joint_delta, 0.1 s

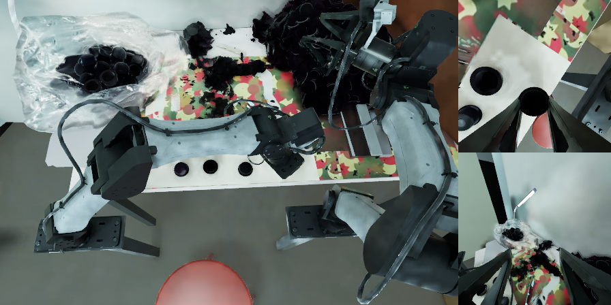R joints -18 61 41 20 -70 1, 311 -245 325, 61 79 -1, 79 -61 -3, 73. L joints -74 135 113 -47 0 -19, 146 -210 49, 9 -34 -94, -83 -54 12, 39. Camera -103 -55 719, 39 -2 -92, -5 -100 0

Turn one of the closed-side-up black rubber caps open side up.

R499496507495500497501 L491547567397445526496
